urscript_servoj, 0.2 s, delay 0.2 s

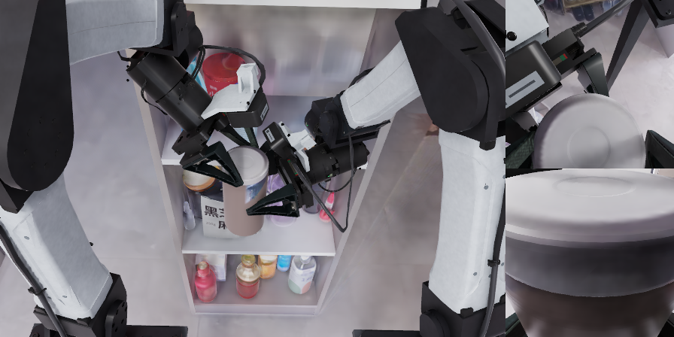R joints 19 116 56 -34 -79 -94, 229 36 -226, -34 92 -20, 94 34 -2, 67. L joints -14 93 69 -71 44 94, 229 44 -151, -23 -66 -72, -96 29 4, 71. Camera -156 36 283, 65 -1 -76, 1 -100 2
servoj([0.3382, 2.0302, 0.9716, -0.5879, -1.3732, -1.6343]) # right
rq_move(81) # right
servoj([-0.2363, 1.6309, 1.1961, -1.2339, 0.7657, 1.6468]) # left
rq_move(70) # left

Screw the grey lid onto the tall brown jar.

servoj([0.3386, 2.0294, 0.9738, -0.5953, -1.3769, -1.6345]) # right
rq_move(121) # right
servoj([-0.2171, 1.6473, 1.2463, -1.2959, 0.7695, 1.6609]) # left
rq_move(38) # left
